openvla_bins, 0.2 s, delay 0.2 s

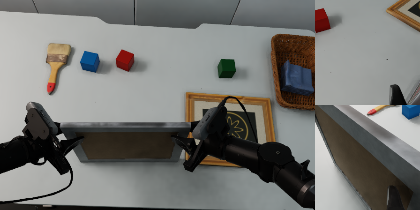R 58 68 673, -76 -20 61, 57 -64 51, 39. L -205 71 666, 61 -19 77, 64 69 -34, 38. Camera 852, 6 -42 -91

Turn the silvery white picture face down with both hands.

128 129 128 127 128 128 101 128 128 128 128 128 128 100
